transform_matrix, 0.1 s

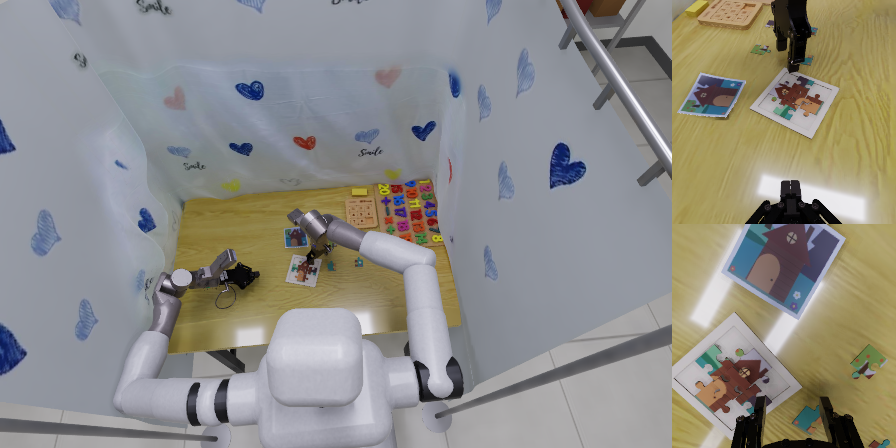R 487 0 42, 7 4 -100, 54 -84 0, 51. L 433 215 64, 22 -81 -54, -97 -26 -1, 0. Camera -107 -37 1302, 50 -3 -87, -9 -100 -2
right matrix: 0.838 0.542 0.068 0.487 0.541 -0.840 0.041 0.000 0.079 0.002 -0.997 0.042; gripper: 0.051
left matrix: 0.137 -0.966 0.221 0.433 -0.526 -0.260 -0.810 0.215 0.839 -0.006 -0.544 0.064; gripper: 0.000

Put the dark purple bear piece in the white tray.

right matrix: 0.820 0.571 0.045 0.509 0.570 -0.821 0.038 -0.050 0.059 -0.005 -0.998 0.042
left matrix: 0.137 -0.965 0.222 0.433 -0.527 -0.261 -0.809 0.215 0.839 -0.007 -0.544 0.064
